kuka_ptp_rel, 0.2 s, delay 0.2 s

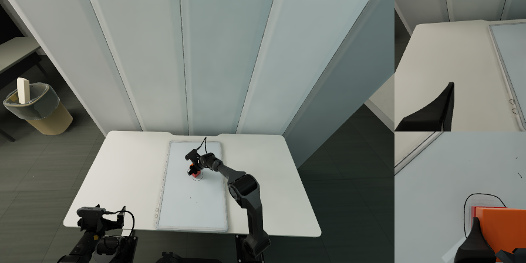R joints 32 119 -81 9 33 -22, 400 -43 95, 28 29 -92, 70 -71 -1, 50. L joints -1 3 -30 0 62 3, 113 304 289, 84 1 -55, -4 -100 -8, 100. Camera -74 -52 1000, 65 0 -76, -1 -100 0

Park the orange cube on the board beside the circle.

R: PTP_REL {A1 2.54, A2 2.22, A3 -5.08, A4 -1.80, A5 2.43, A6 3.78}
R: GRIP(8.2)
